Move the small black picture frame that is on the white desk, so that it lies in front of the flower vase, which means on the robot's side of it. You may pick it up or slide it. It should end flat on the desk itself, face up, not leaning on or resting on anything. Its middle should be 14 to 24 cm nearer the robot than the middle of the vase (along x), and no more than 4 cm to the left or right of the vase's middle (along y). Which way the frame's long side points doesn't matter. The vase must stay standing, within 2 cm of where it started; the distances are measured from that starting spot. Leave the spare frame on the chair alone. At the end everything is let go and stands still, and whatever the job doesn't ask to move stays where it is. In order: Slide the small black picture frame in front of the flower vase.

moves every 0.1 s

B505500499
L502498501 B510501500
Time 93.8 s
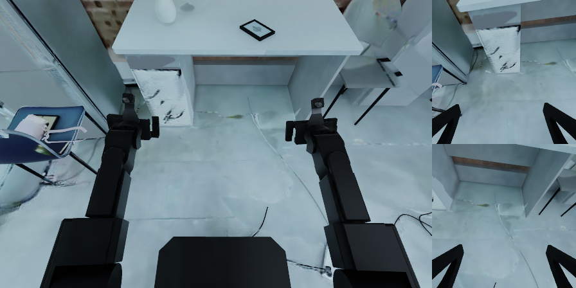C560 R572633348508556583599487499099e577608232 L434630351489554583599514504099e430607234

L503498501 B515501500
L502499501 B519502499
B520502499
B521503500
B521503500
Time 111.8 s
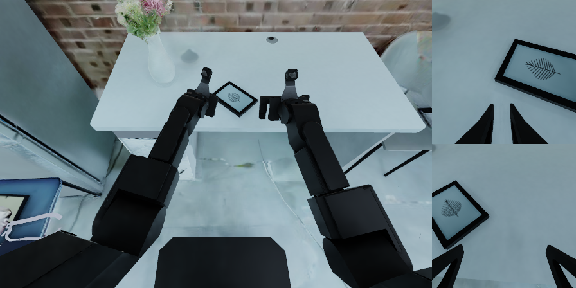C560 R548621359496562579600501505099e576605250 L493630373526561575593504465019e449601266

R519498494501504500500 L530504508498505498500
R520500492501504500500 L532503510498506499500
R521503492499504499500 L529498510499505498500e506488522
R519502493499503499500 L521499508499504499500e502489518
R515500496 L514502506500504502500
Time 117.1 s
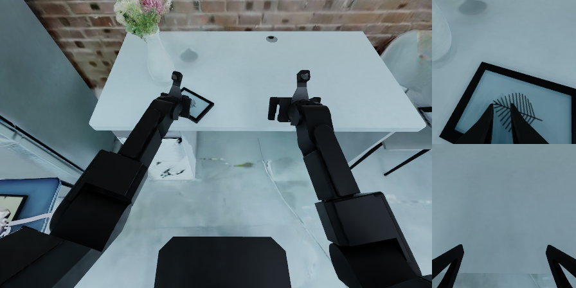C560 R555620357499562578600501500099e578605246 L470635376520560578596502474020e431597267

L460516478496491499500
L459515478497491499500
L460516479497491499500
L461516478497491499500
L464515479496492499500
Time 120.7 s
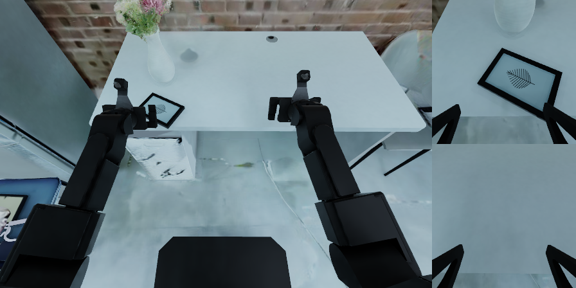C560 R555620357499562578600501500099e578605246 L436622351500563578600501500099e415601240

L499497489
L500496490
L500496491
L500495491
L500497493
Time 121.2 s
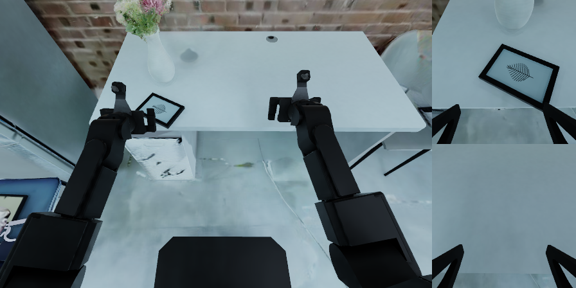C560 R555620357499562578600501500099e578605246 L437621348500563578600500500099e414601236

L500497496
L499497498
L499497498
L499497498
L500498498
hold
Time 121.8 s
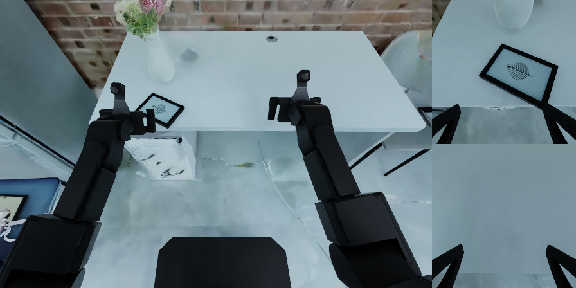C560 R555620357499562578600501500099e578605246 L436621347500562578600500500099e414601235

hold
hold
hold
hold
hold
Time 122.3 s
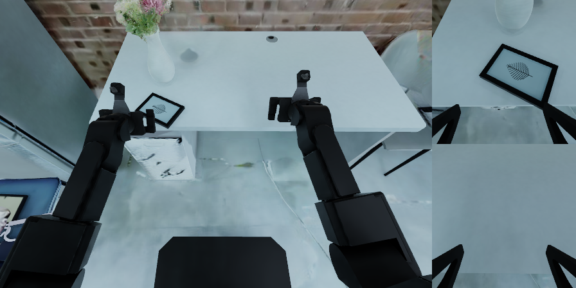C560 R555620357499562578600501500099e578605246 L436620347500562578600500500099e414601235

hold
hold
hold
hold
hold
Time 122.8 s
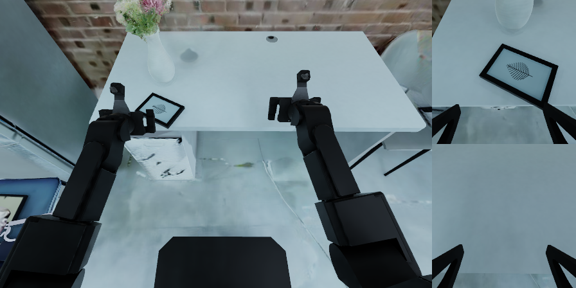C560 R555620357499562578600501500099e578605246 L436620347500562578600500500099e414601235

hold
hold
hold
hold
hold
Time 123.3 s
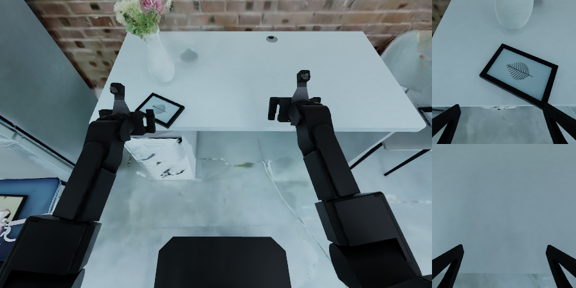C560 R555620357499562578600501500099e578605246 L436620347500562578600500500099e414601235

done
